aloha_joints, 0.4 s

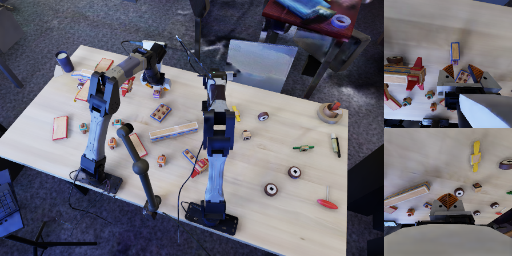R joints 17 121 108 -79 4 1, 381 -145 90, -2 -9 -100, 27 -96 8, 0. L joints -9 128 114 -63 -4 -15, 491 176 85, 25 3 -97, 10 -99 0, 58. Camera -246 -248 1037, 51 17 -85, 32 -95 0
[-0.160, 2.228, 1.997, -1.092, -0.066, -0.267, 0.60, 0.299, 2.113, 1.881, -1.380, 0.068, 0.023, 0.00]

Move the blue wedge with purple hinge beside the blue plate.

[-0.140, 2.216, 1.962, -0.999, -0.094, -0.306, 0.60, 0.299, 2.113, 1.881, -1.380, 0.068, 0.023, 0.00]
